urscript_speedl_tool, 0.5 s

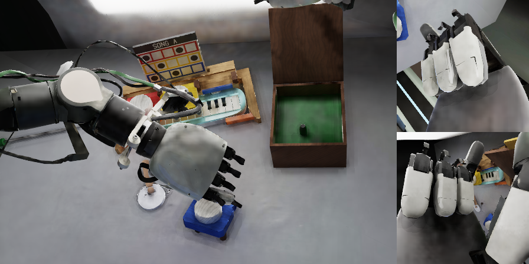R 62 481 659, 6 90 44, 99 0 -14, 42, tips 38 108 71, 42 40 77, 22 76 5, 36 77 -8, 48 76 -26. L -132 632 387, -12 97 -23, 92 2 -40, 56, tips 36 -108 67, 36 -25 70, 23 -70 6, 37 -68 -8, 51 -65 -21. Camera 719, -18 77 61, 98 22 0

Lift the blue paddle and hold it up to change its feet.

speedl(in_tool([0.000, 0.000, 0.000, 0.00, 0.00, 0.00]), a=5) # right
rq_move(122) # right
set_thumb([0.000, 0.000, 0.000]) # right
set_index([0.000, 0.000, 0.000]) # right
set_middle([0.000, 0.000, 0.000]) # right
set_ring([0.000, 0.000, 0.000]) # right
set_little([0.000, 0.000, 0.000]) # right
speedl(in_tool([-0.001, -0.001, 0.052, 0.00, -0.01, 0.00]), a=5) # left
rq_move(89) # left
set_thumb([0.000, 0.000, 0.000]) # left
set_index([0.000, 0.000, 0.000]) # left
set_middle([0.000, 0.000, 0.000]) # left
set_ring([0.000, 0.000, 0.000]) # left
set_little([0.000, 0.000, 0.000]) # left
